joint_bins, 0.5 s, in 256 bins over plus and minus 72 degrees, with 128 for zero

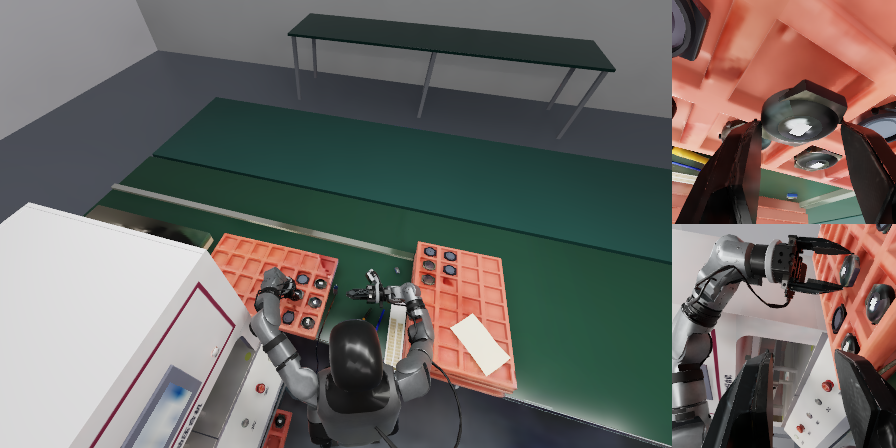R joints -55 -34 16 37 90 77 40, 307 -12 158, 7 100 -1, 20 -2 -98, 34. L joints -115 55 -140 34 106 -4 62, 353 186 93, 9 -33 -94, 97 26 0, 44. Camera -128 67 1104, 63 -4 -78, -6 -100 0

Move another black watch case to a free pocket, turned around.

128 128 128 128 128 128 128 109 121 121 137 125 66 58 76 107
